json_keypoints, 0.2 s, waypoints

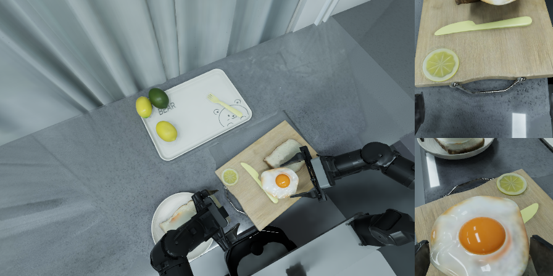R 250 -71 105, 19 79 -58, 97 -24 -1, 85. L 260 137 108, 12 -69 -72, -99 -14 -3, 99. Camera 251 194 763, 32 -15 -94, -44 -90 0
{"right": {"points": [226.6, -165.9, 174.3, 198.8, -58.2, 105.2, 300.5, -83.3, 104.6]}, "left": {"points": [246.3, 219.6, 194.1, 201.4, 128.9, 106.5, 319.2, 145.0, 110.1]}}

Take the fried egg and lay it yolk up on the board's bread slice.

{"right": {"points": [232.2, -191.6, 165.5, 219.3, -80.7, 98.3, 314.2, -116.8, 97.3]}, "left": {"points": [254.0, 247.2, 183.6, 212.9, 160.5, 90.0, 329.8, 184.6, 92.5]}}
